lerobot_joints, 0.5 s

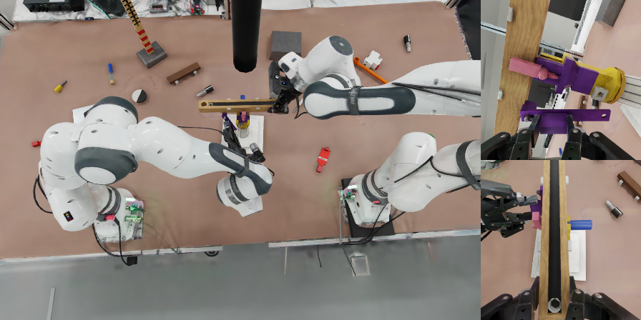R joints 65 -21 -16 -149 19 148 -53, 295 -127 278, 2 41 -91, 100 -3 1, 34. L joints -63 33 -33 -119 85 75 -77, 248 36 214, 97 20 -11, -5 -31 -95, 34. Camera -177 11 1164, 29 -1 -96, -6 -100 0
{"right_j1.pos": 65.1, "right_j2.pos": -21.2, "right_j3.pos": -16.4, "right_j4.pos": -149.0, "right_j5.pos": 18.7, "right_j6.pos": 148.1, "right_j7.pos": -52.8, "right_grip.pos": 41, "left_j1.pos": -63.0, "left_j2.pos": 32.9, "left_j3.pos": -32.7, "left_j4.pos": -118.5, "left_j5.pos": 84.8, "left_j6.pos": 75.2, "left_j7.pos": -77.4, "left_grip.pos": 40}

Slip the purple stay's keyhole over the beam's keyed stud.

{"right_j1.pos": 65.1, "right_j2.pos": -21.2, "right_j3.pos": -16.4, "right_j4.pos": -149.0, "right_j5.pos": 18.7, "right_j6.pos": 148.1, "right_j7.pos": -52.8, "right_grip.pos": 0, "left_j1.pos": -65.3, "left_j2.pos": 36.3, "left_j3.pos": -30.9, "left_j4.pos": -117.9, "left_j5.pos": 86.3, "left_j6.pos": 69.6, "left_j7.pos": -65.8, "left_grip.pos": 0}
